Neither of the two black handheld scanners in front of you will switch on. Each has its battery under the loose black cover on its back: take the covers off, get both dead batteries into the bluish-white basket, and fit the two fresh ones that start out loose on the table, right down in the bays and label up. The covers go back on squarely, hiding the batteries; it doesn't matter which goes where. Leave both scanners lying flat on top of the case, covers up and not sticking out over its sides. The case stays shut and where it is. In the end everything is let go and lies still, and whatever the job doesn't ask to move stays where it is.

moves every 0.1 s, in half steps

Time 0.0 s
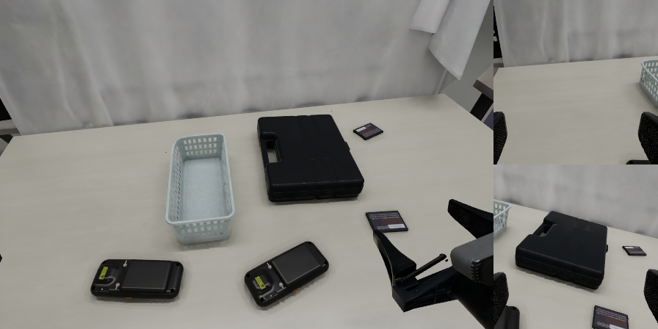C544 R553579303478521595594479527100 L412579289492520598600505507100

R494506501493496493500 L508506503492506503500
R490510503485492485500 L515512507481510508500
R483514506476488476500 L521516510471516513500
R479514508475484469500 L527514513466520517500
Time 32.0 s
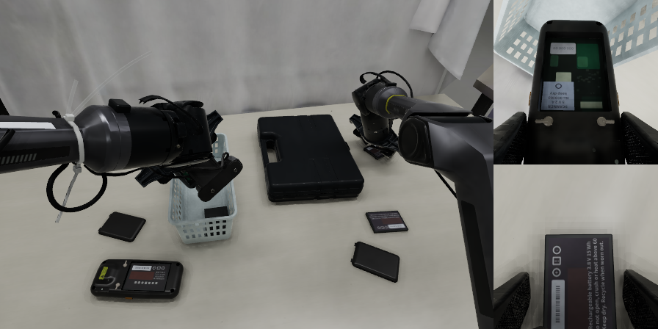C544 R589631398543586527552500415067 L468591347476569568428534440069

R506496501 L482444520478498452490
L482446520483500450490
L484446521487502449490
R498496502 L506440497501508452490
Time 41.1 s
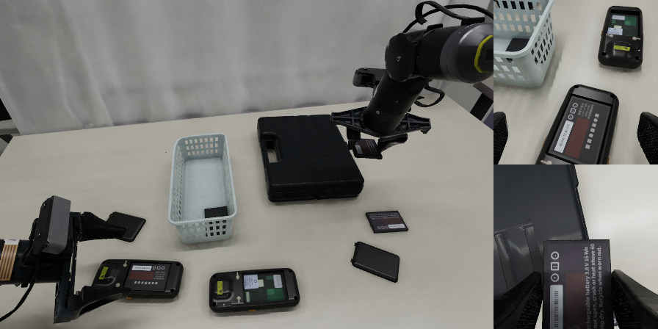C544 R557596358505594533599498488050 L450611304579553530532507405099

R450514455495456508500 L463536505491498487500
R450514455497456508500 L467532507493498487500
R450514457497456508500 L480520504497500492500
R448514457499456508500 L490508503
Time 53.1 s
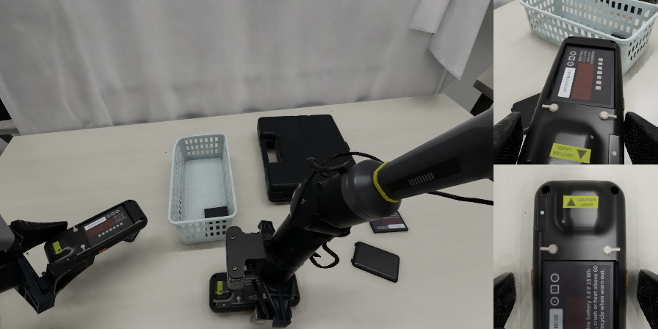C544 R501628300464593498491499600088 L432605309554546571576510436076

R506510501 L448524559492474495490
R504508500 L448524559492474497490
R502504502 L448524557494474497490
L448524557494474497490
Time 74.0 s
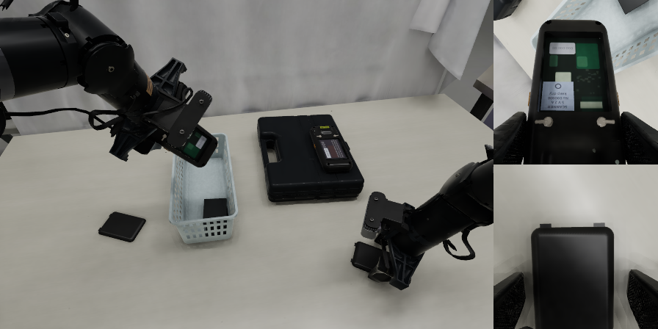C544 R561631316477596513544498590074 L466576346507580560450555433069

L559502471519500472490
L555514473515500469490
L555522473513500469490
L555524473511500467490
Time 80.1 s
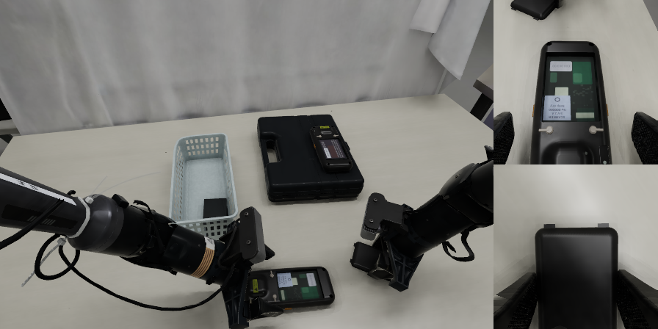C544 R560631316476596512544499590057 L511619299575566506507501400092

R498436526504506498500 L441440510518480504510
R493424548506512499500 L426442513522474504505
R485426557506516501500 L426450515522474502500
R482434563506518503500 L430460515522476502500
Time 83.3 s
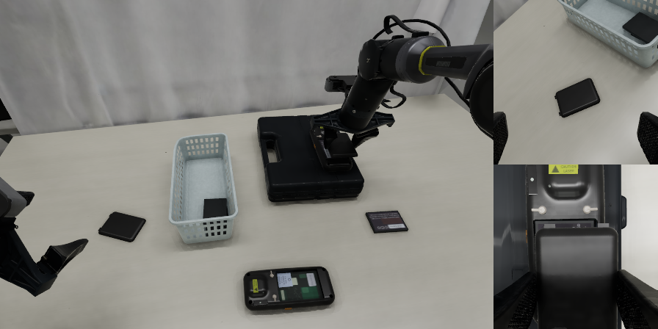C544 R551606373498596527600501506057 L432587306519563575580534451099

R500488496 L469508505487486491500
R502490498 L469508505489486493500
R500490500 L471508505489486493500
R500492500 L475508506489488493500
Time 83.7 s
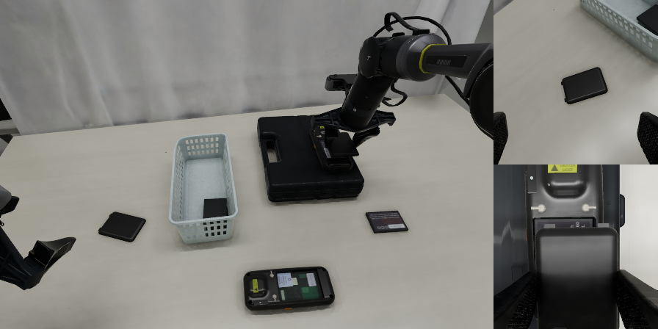C544 R551605373498596526600500506057 L427588306515566573585529456099

R500494500 L485506505492494495500
R500496500 L489504505494496495500
R500496500 L489504505495494493500
L485504505495492493500
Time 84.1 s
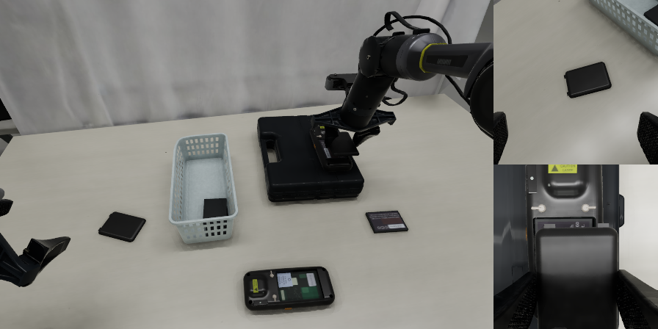C544 R551605373498596527600500506057 L424589306514568572588525459099

L485506505495492493500
L485506505495492493500
L491504505495496493500
L498502504496498496500
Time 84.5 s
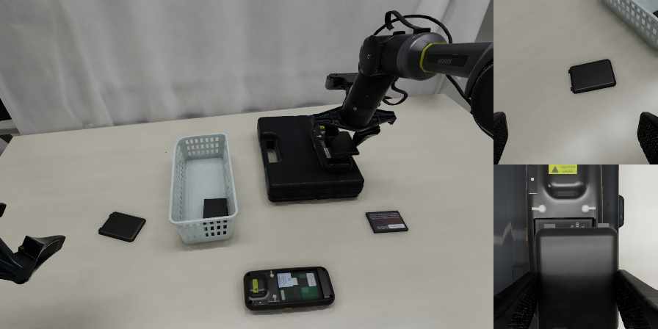C544 R551605373498596527600500506057 L422590307513569571590522462099

L502500504
L502498504
L500498504
L502498504
L502498504
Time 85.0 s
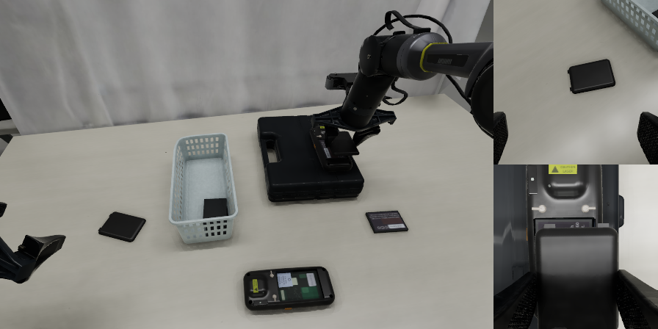C544 R551605373498596527600500506057 L422590307514569571590521462099

hold
hold
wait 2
R493508505
R489514509
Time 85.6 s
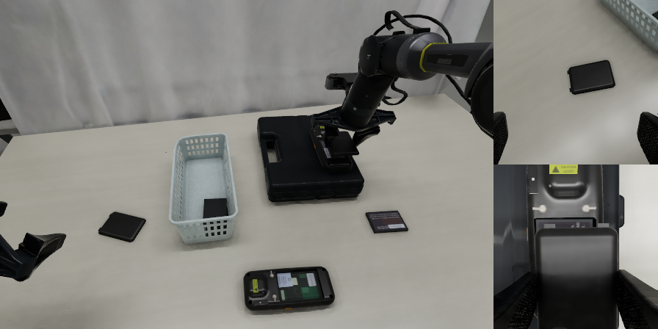C544 R551605373498596527600500506057 L422590307514569571590520462099

R489514511
R491518511
R493520513
R491522513
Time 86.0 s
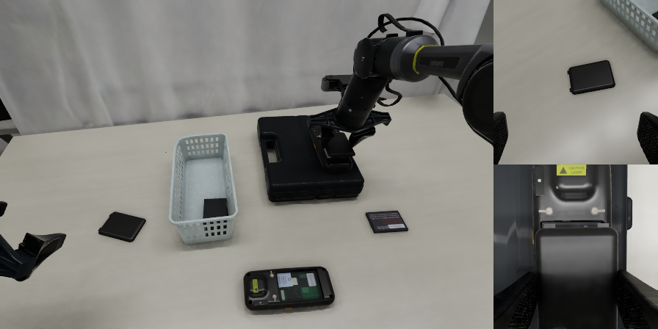C544 R549606373498596526600500506057 L422590307514569571590520462099

R493518513
R495516514
R497516514
R497514514
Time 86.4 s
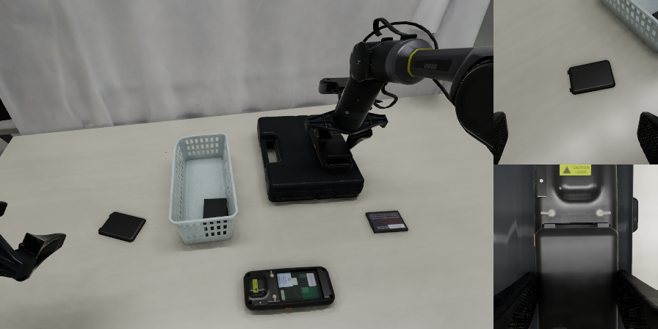C544 R549608374498597526600500506057 L422590307514569571590520462099

R497514514
R497510512
R499508510
R499508510
R499508510
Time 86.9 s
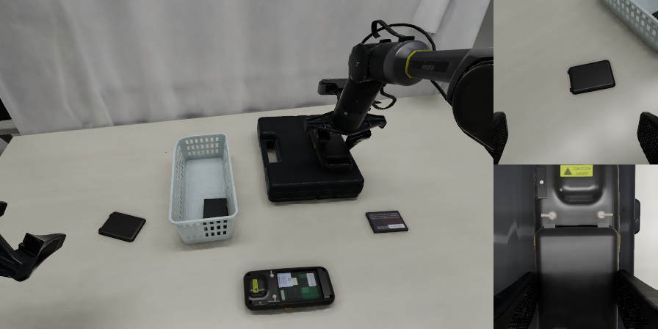C544 R548609374498597526600500506057 L422590307514569571590521462099

R499508510
R499506506
R500504504
hold
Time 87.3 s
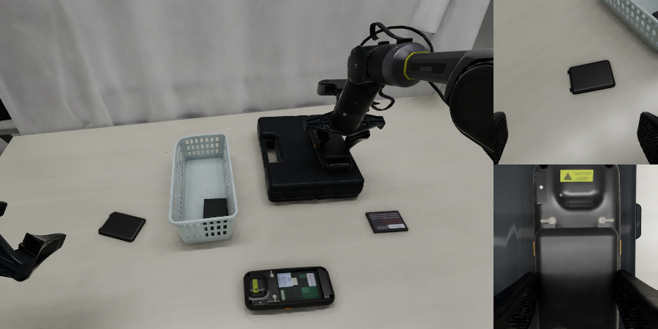C544 R548609375498596527600500506057 L422590307514569571590521462099

hold
hold
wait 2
R500498500502500500524
R500500500500500500524
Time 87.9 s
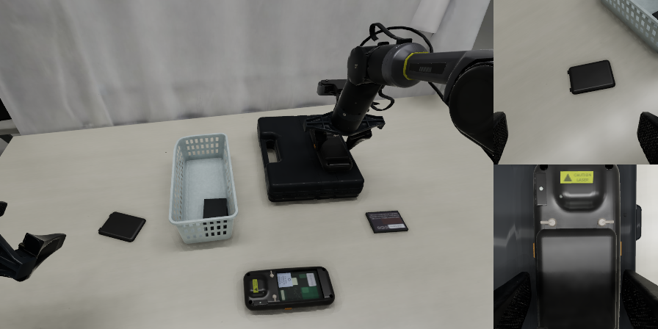C544 R548609376498596527600500506073 L422590307514569571590521462099

R500500498500500500514
hold
hold
hold
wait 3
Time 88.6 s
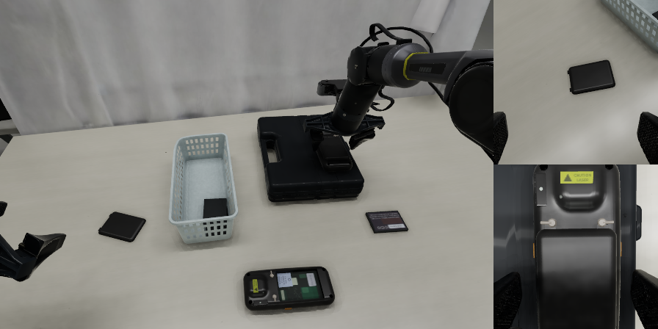C544 R548610376498596527600500506080 L422590307514569571590521462099

R497468492500498500520
R493434485500494500520
R480418454502482500510
R467416429506470501500
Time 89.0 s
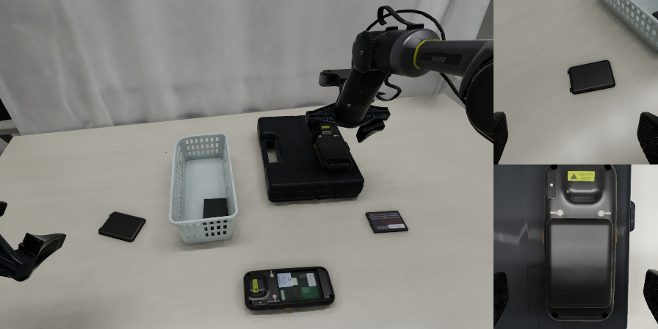C544 R547601372498596528599499510099 L422590307514569571590521462099

R463436424506464503500
R464460430504466502500
R467478441504468504500
R467484443504468504500
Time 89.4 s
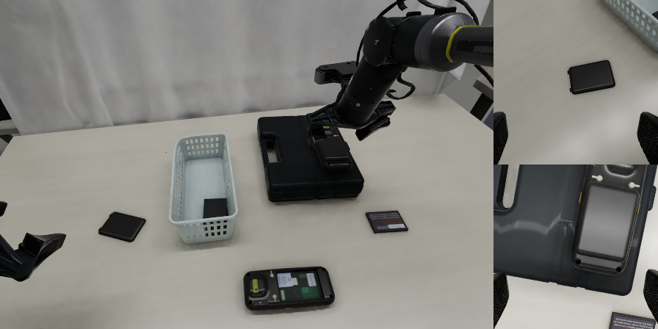C544 R543594360492595529596499528099 L422590307514569571590521462099

R467492445504466504500
R465498444502464502500
R467508445502462502500
R467514445502460502500
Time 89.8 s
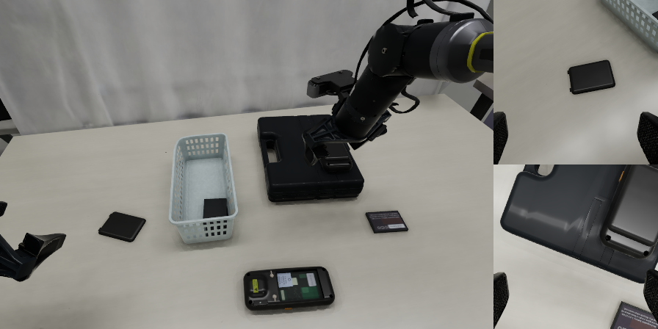C544 R538594350486595527588500547099 L422590307514569571590521462099

R467518447502460504500
R467520449502460504500
R467520447502460504500
R467518447504460504500
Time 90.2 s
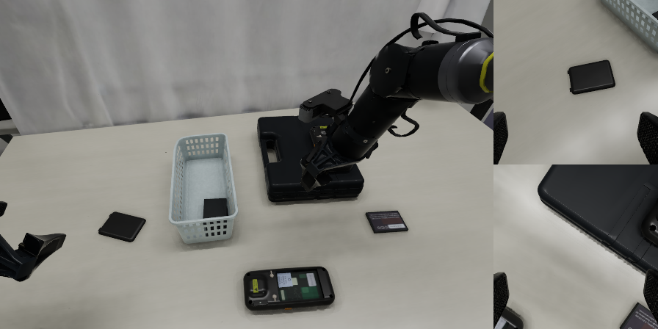C544 R535597341480595524578500563099 L422590307514569571590521462099

R467518447504462504500
R467518447504462504500
R467520447504462504500
R469520447506460505500
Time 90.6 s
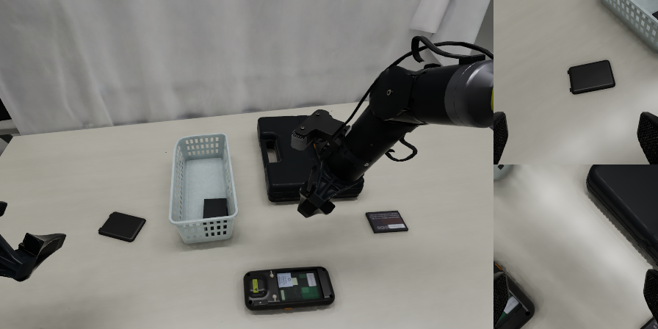C544 R530601331474595519560500580099 L422590307514569571590521462099

R469520447506460505500
R469518447506460505500
R467520447506460505500
R467520447506460503500
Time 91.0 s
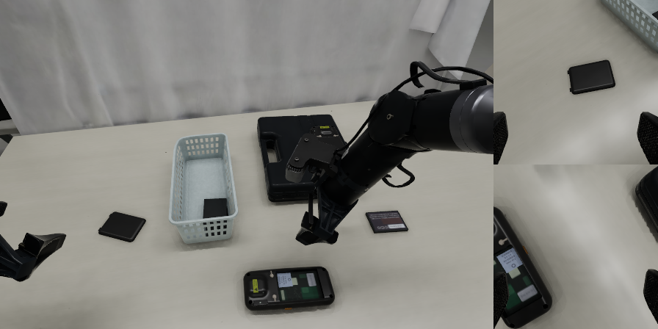C544 R526605321469594515540499592099 L422590307514569571590521462099

R469522449506460503500
R471524449504462502500
R471528449502462502500
R472530451500464502500
